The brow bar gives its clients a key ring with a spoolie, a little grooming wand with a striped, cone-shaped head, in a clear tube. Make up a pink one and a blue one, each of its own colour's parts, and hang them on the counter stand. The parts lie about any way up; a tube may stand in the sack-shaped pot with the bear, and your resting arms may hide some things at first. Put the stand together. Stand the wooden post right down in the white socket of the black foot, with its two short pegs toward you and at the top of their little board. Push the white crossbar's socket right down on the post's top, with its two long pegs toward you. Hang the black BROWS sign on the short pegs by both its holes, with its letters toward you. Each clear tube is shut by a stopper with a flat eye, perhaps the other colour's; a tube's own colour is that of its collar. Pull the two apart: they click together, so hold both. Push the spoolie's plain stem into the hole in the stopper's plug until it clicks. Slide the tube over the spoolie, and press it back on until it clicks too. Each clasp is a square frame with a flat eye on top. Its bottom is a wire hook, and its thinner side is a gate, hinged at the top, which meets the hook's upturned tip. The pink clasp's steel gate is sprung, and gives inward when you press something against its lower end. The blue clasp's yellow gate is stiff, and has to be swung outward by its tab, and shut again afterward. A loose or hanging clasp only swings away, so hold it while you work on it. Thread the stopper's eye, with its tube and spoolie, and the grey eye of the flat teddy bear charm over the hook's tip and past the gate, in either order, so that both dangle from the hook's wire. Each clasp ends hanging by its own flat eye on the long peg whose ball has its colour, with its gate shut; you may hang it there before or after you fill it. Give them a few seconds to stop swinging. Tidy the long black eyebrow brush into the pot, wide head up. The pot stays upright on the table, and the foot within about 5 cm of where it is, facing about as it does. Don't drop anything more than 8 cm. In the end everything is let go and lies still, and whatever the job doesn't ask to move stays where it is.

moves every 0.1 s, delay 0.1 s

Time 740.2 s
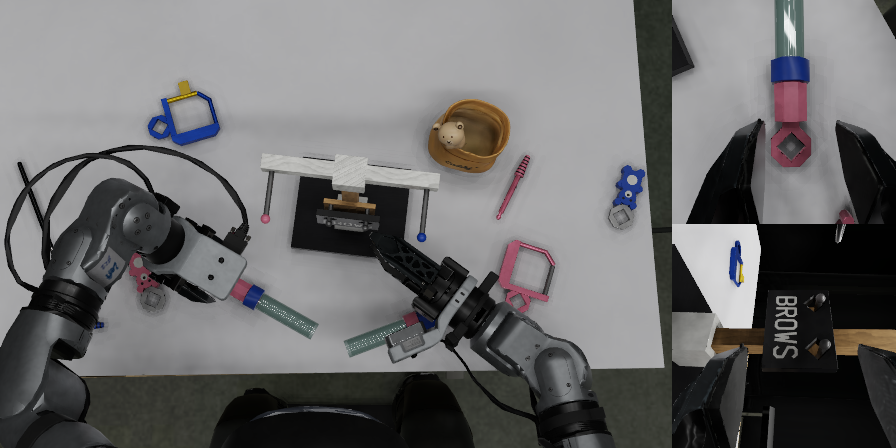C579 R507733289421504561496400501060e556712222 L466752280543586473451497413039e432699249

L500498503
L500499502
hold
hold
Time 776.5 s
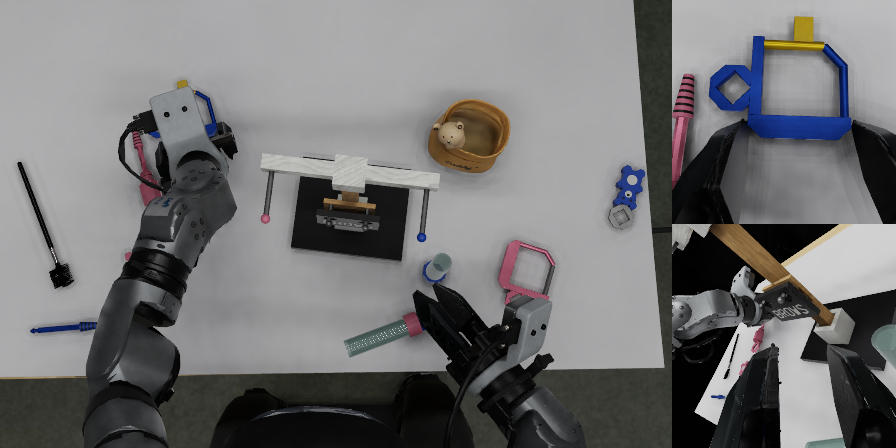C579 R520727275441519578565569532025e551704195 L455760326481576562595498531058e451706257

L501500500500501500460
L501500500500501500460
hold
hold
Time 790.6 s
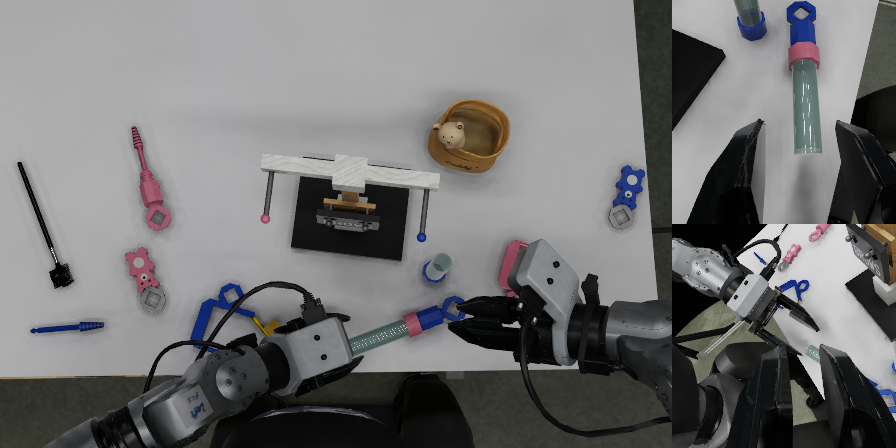C579 R525712267414549514541549577017e580677219 L504752264572563529536502407039e432710227

L498505496
L500503496
L500502496
L500502496
L500502497
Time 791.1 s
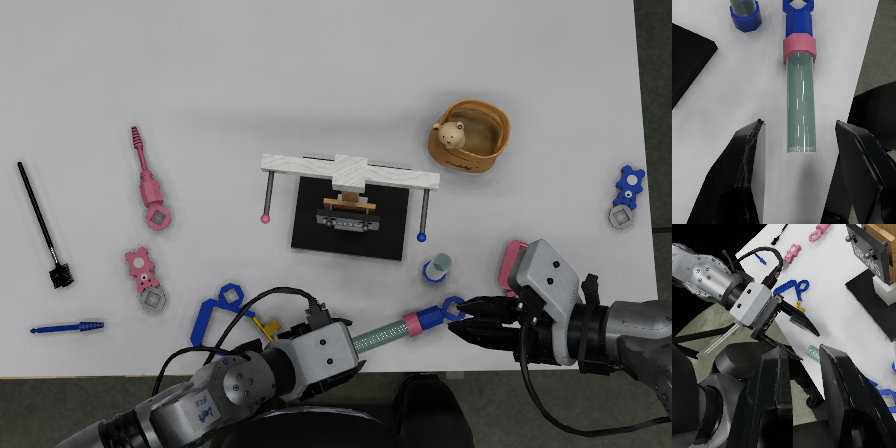C579 R525712267414549514541549577017e580677219 L504753263571564529536503407039e433710227

L500500498
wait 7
L505506502
L509511504
L511514505
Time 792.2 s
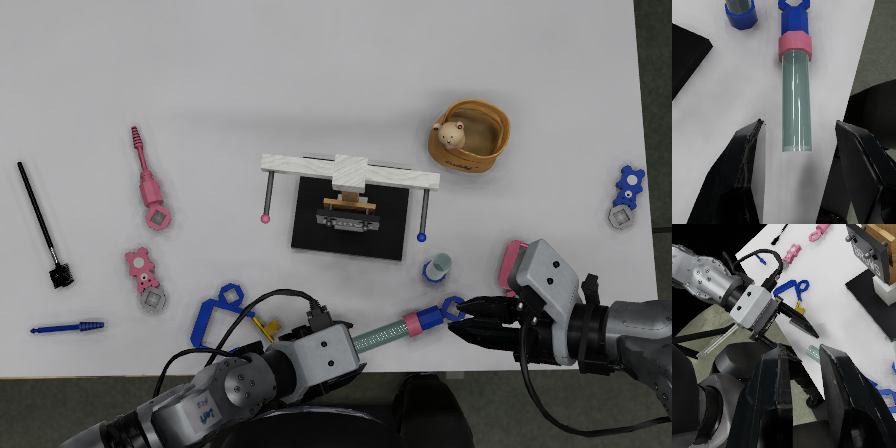C579 R525712267414549514541549577017e580677219 L505754263571564528536502407039e434711227

L508512504
L506509503
L505507503
L506506504
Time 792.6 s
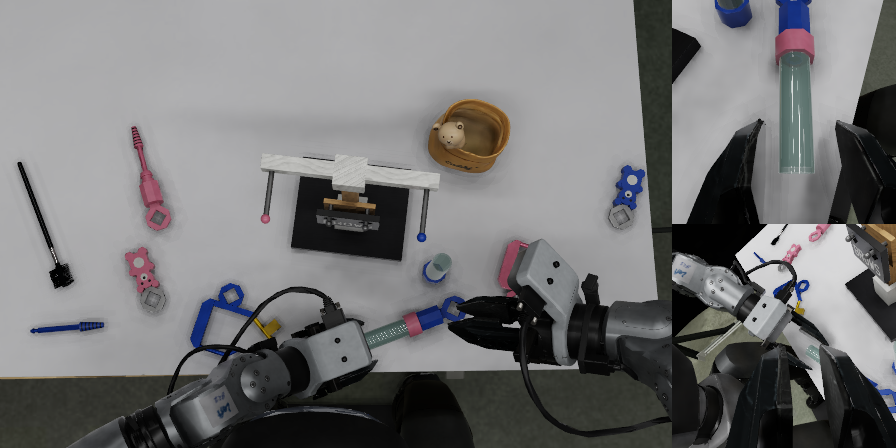C579 R525712267414549514541549577017e580677219 L508758264571565528536502407039e438713228

L507506504
L507506503
L506505503
L504504503
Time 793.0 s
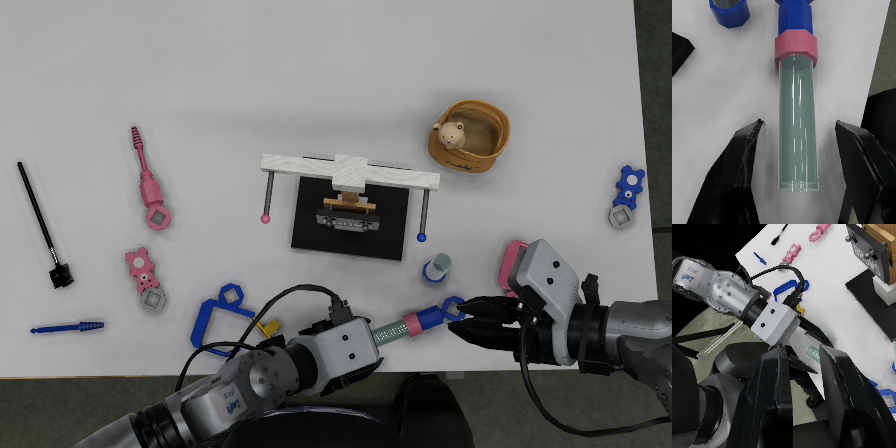C579 R525712267414549514541549577017e580677219 L509760264571565528535501406039e439714229

L502501503
L502500502
L502499501500500499461
L501500501500500499461
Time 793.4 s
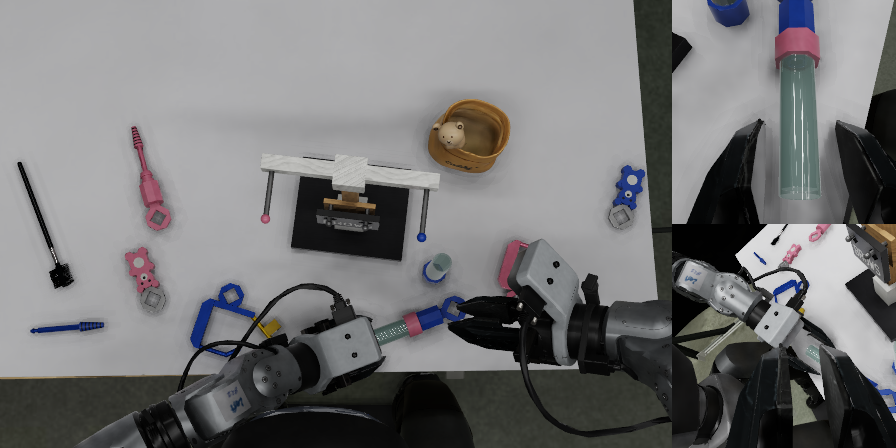C579 R525712267414549514541549577017e580677219 L510760265571565528536502407025e440715229

L501500502500500499475
L501499502500500500480
L501500501500500500480
L500500500500500500480
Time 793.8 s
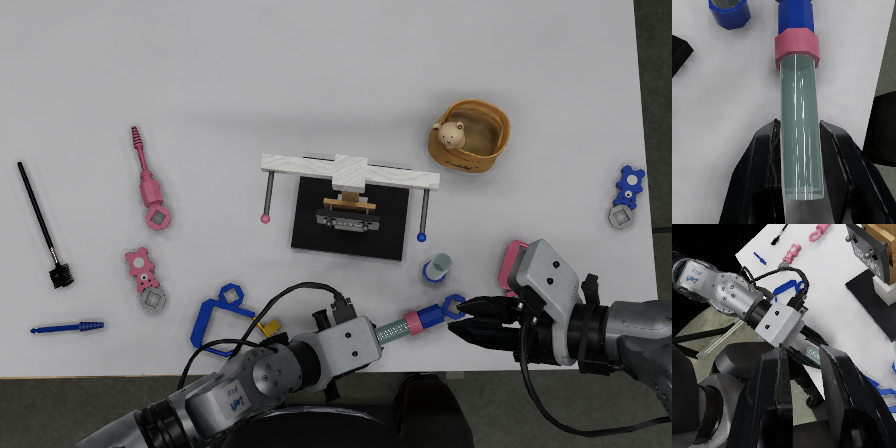C579 R525712267414549514541549577017e580677219 L510760265571565528535502406021e440715230

hold
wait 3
L500484500
L500468500
L495461498501502496490
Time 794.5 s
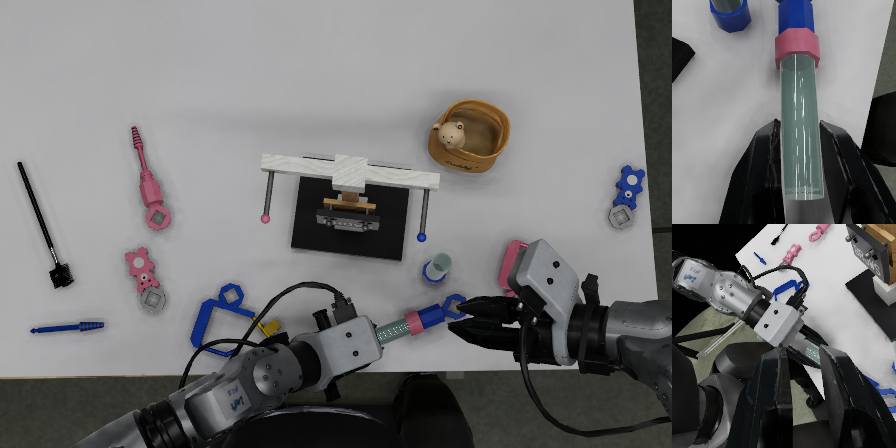C579 R525712267414549514541549577017e580677219 L510756265571565528535501406021e438713229

L490464498501504491490
L480459495501506484490
L477447494502507477490
R494501500498504504521 L469444497507499475490
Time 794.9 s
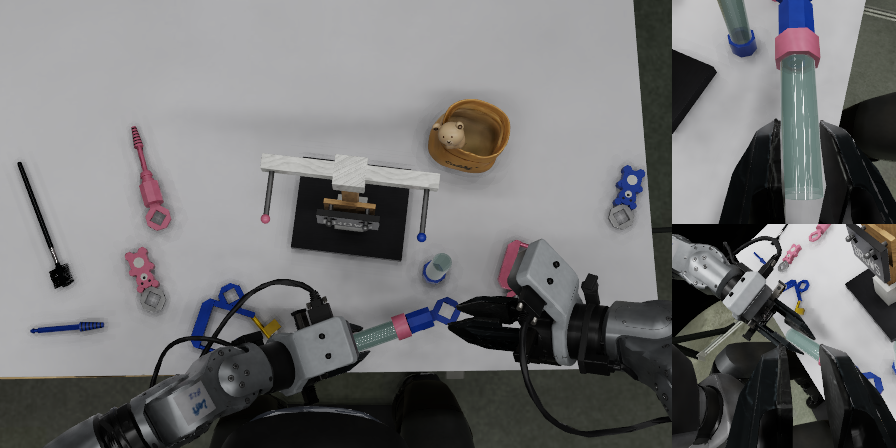C579 R525712267414549515541549577021e580679219 L501742262582552524530496405021e429705223

R487503500495509509521 L466445502512490476490
R476505499491516517512 L465457507516479481490e489472451
R469508498488521522500 L466466511518472486490e501482452
R464508498487523525500 L472478512516475492490
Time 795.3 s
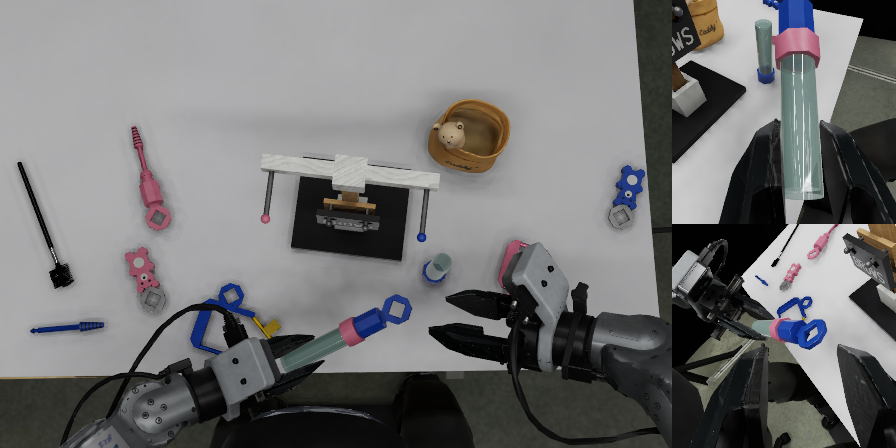C579 R519714268411537526545561565037e577685215 L491731261583531546549497413021e423696211

R463508498487524525500 L475487509513480496490
R462507498487524525500 L487492506508490498490
R462507497487523525500 L494497502503496500490
R467506497491518520500 L498500500
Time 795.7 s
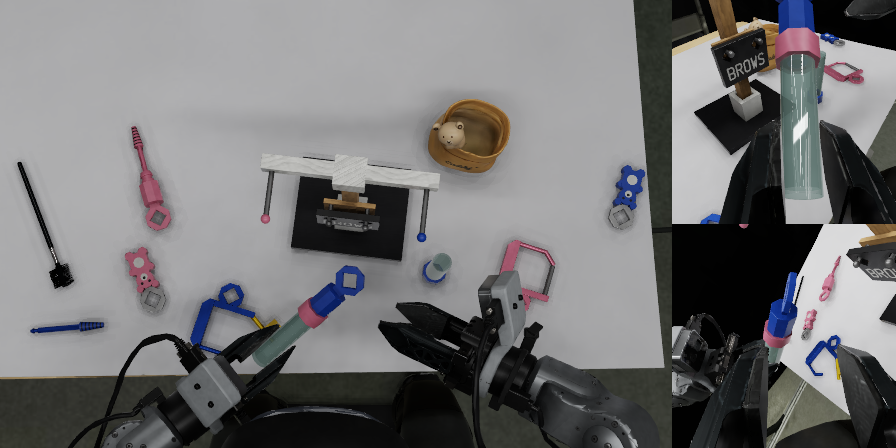C579 R507717268415515551539582541037e567698206 L485727264575522562563504423021e425694203

R473505496493513516500 L498501499
R483504496496506508500
R489501496497502504500
R493499495
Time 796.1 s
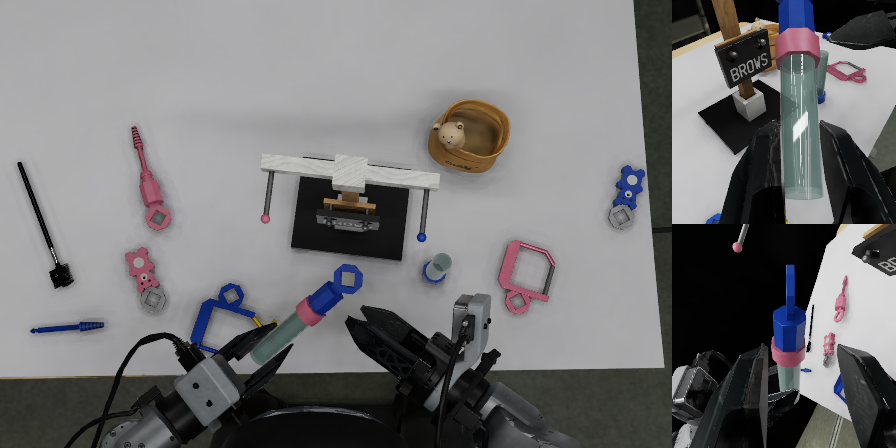C579 R502719268421509560534589531037e558704200 L485727264575522562563505422021e425694203

R494498496
R493496496
R493496496500499503500
R494497496
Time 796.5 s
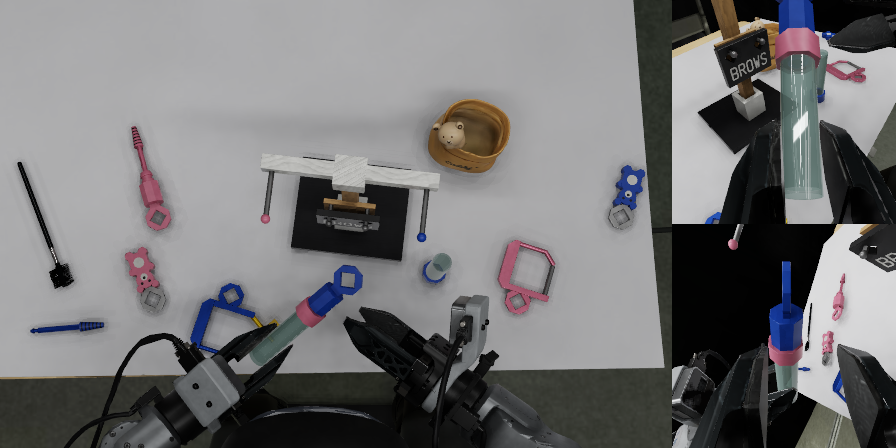C579 R501719268421509560533589531037e558704200 L485727264575523562563504422021e425694203

R497498497
R498498499
hold
hold
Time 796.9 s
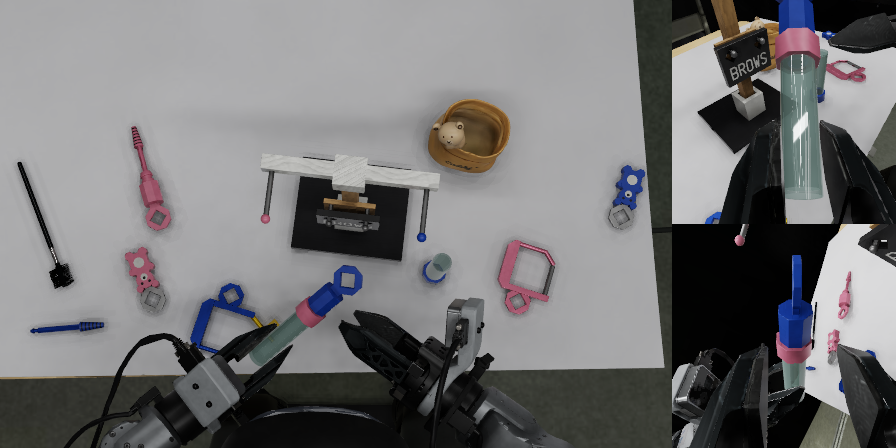C579 R500718267420508560532589531037e557704200 L485727264575523562563504422021e424694203

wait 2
R495500505499500499500
R491500508499501498500
R488499509
R490500507498500499500
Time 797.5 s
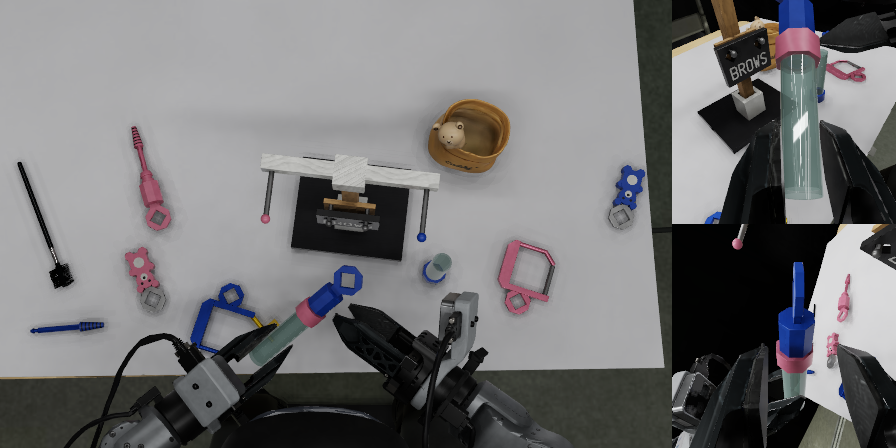C579 R498718270421509561534589530037e556706202 L485727264575523562563504422021e424694203

R493500505
R494501504
R493501504
R492502505
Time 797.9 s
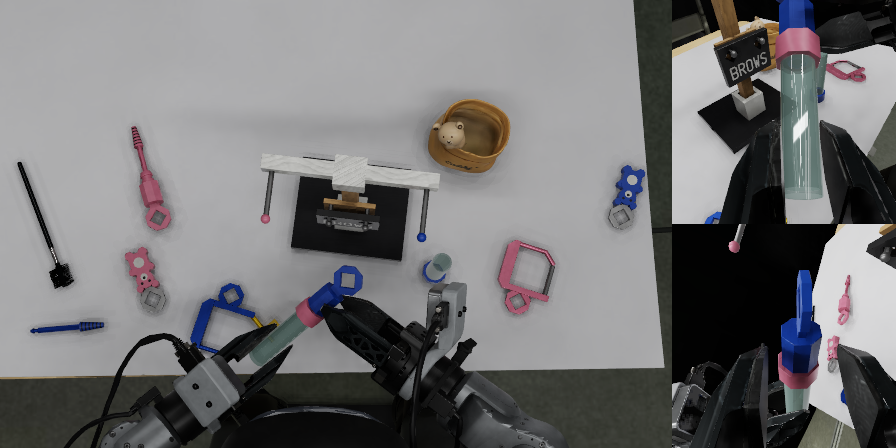C579 R496717272421510561534589530037e555708204 L485727264575523562563504422021e424694203

R493504505499500499500
R495504503
R497503501
R499503500
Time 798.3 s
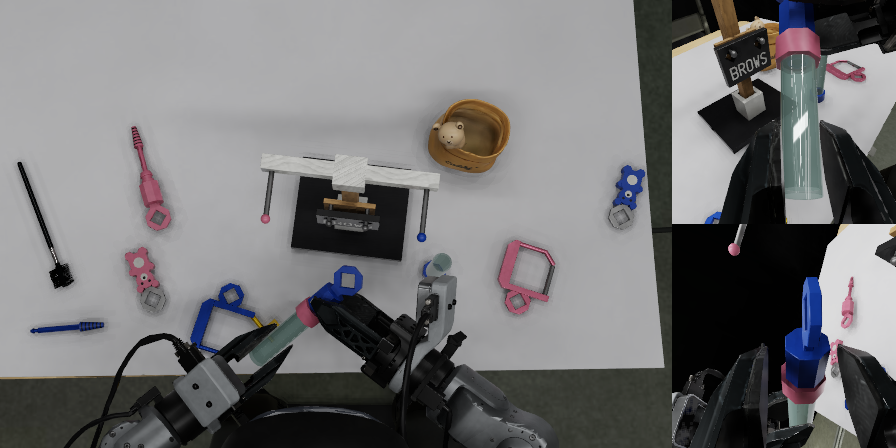C579 R494718273421510561534589529037e554709205 L485727264575523562563504422021e424694203

R499502500500500499463
R499502500500500499463
R499502500500500499476
R500501500499500500479
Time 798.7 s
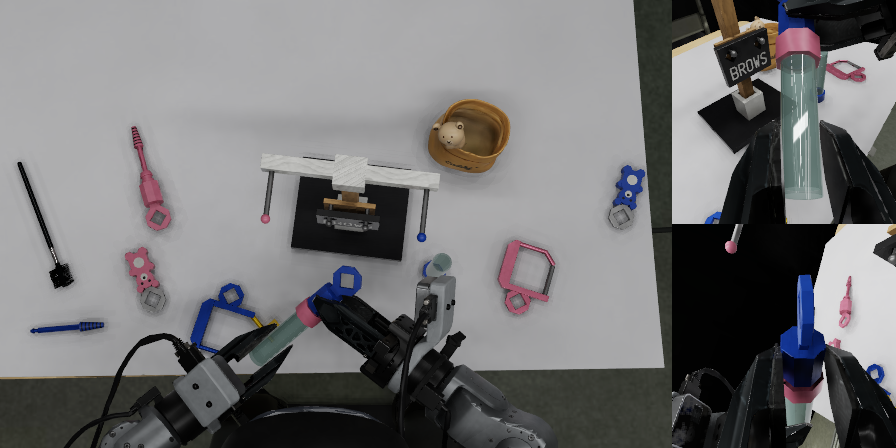C579 R494718273422511561535589529021e554709205 L485727264575523562563504422021e424694203

R500501501499500500479
R500501500500500500479
hold
hold
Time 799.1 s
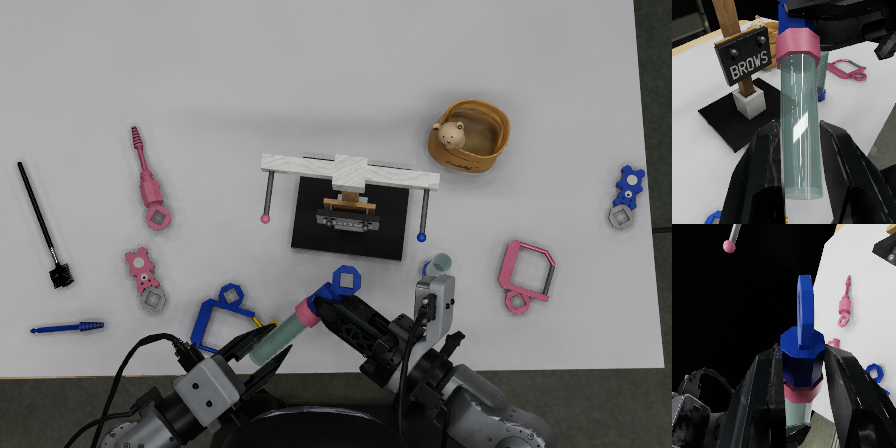C579 R494718273421511561535589529021e554709205 L485727264575523562563504423021e424694203

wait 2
R501499501 L500501499
R501498502 L499503499499500501490
R502497503501501501490 L498505498
R503496505 L498506497
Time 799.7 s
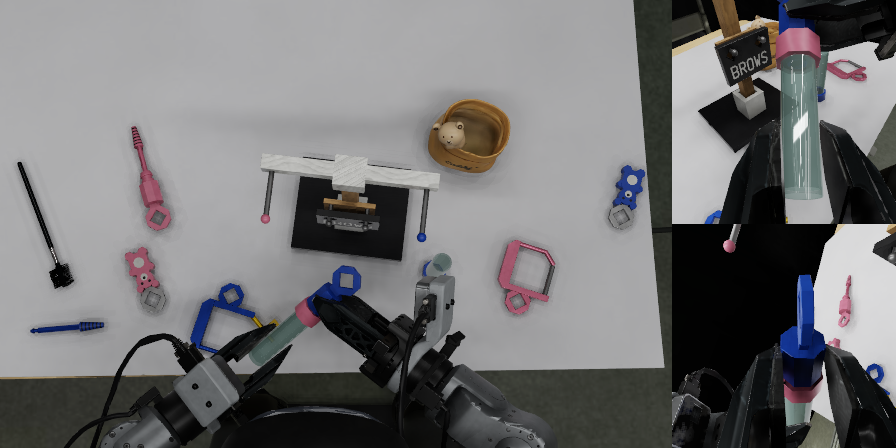C579 R494718273421511561535589529021e554709205 L485728264575523562563504423021e424694203

R505495506 L497506497
R506494507 L495507496
R508494507 L494507495
R509494508501502499490 L493507495
